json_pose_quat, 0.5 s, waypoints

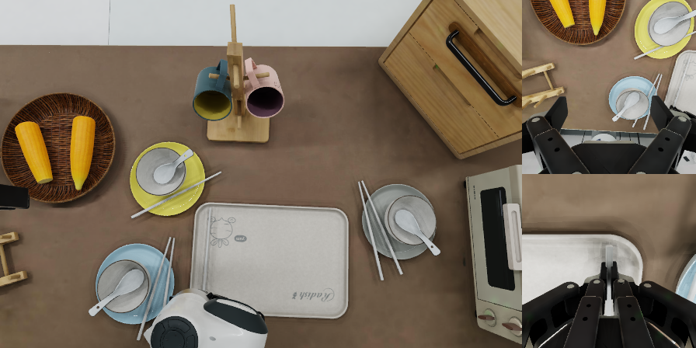R 315 128 22, 0 0 -100, 5 100 0, 6. L 512 389 367, 0 0 -100, 5 -100 0, 88. Camera 473 10 904, 15 -2 -99, -1 -100 2
{"right": {"position": [0.315, 0.128, 0.022], "rotation": [0.000, 0.026, 1.000, 0.000], "gripper": 0.006}, "left": {"position": [0.512, 0.389, 0.367], "rotation": [0.002, -1.000, -0.026, -0.002], "gripper": 0.088}}

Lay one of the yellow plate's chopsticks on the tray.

{"right": {"position": [0.314, 0.128, 0.022], "rotation": [0.000, 0.027, 1.000, 0.000], "gripper": 0.021}}
